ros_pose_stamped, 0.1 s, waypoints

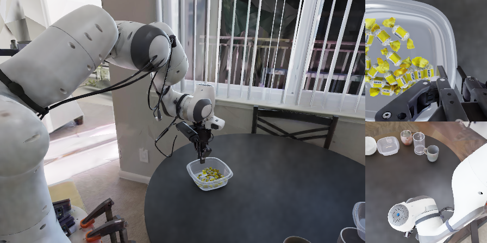R 651 222 55, -1 -3 -100, 19 98 -3, 18. Camera 55 -484 660, 52 75 -42, 83 -56 2
pose: {position: {x: 0.6512, y: 0.2217, z: 0.0546}, orientation: {x: -0.094, y: -0.995, z: 0.016, w: 0.005}}
gripper: {position: 0.0176}

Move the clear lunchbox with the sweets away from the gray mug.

pose: {position: {x: 0.6506, y: 0.2192, z: 0.1141}, orientation: {x: -0.095, y: -0.995, z: 0.014, w: 0.005}}
gripper: {position: 0.0308}
